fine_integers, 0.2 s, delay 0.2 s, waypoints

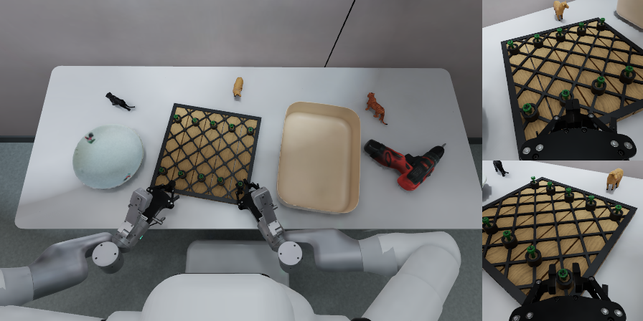R 340 -24 61, 82 47 -34, 50 -87 0, 21. L 341 190 76, 82 -48 -31, -50 -86 0, 0. Camera 138 -9 909, 32 -1 -95, 0 -100 1
33953,-2396,6058,-22739,-6035,-15988,2067,34087,18954,7604,22428,-6068,16282,0

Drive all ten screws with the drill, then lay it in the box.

36951,-4400,13058,-18503,-11234,-17337,6116,34109,18978,7612,22400,-5957,16400,0
